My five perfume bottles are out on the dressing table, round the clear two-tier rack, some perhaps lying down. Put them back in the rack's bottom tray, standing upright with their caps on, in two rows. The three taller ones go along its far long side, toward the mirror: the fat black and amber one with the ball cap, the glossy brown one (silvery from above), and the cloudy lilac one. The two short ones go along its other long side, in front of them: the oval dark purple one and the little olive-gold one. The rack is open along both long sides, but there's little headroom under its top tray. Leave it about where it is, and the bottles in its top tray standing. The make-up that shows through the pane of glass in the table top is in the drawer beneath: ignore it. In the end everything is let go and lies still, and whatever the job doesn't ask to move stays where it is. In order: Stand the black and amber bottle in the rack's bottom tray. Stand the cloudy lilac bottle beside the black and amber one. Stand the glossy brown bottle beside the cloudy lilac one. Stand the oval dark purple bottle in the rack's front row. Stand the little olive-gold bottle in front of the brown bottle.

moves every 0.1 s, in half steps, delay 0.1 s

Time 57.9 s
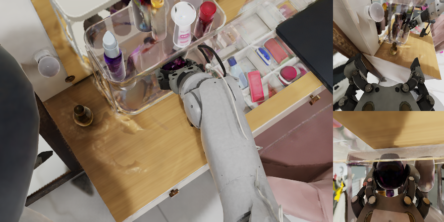C569 R503729365470570565409499459076e532654252 L429707320558524578581497441121e361645214

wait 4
R501502498499500497514
R501502498499500497512
R503500499498500499510
hold
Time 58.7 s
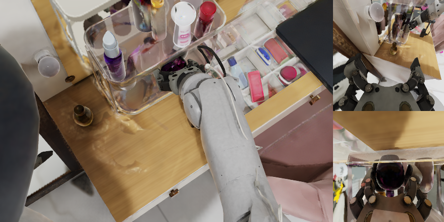C569 R503730365470571564409499459087e533654252 L429707320558524578581497441121e361645214

R499496502
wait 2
R504490491
R509484482
R515482470
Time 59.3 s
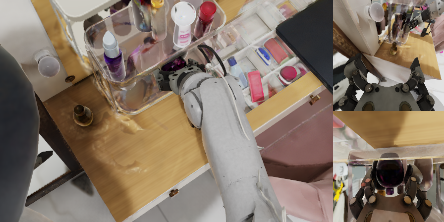C569 R504728364470571564409499459087e536654250 L429707320558524578581497441121e361645214

R518482460
R524480452
R527478446
R523482453
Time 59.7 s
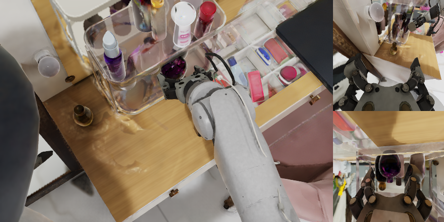C569 R508722354470571564409499459087e545655241 L429707320558524578581497441121e361645214

R520486461
R508490466
R502494470e512510466
R490496466500498500480e508512466
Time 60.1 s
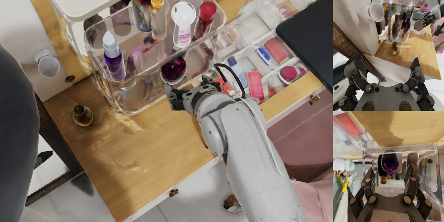C569 R510720347470571564409499459083e550655233 L429707320558524578581497441121e361645214

R484496461500498500480
R470498452500498500488
R457500447500496500500
R444504446
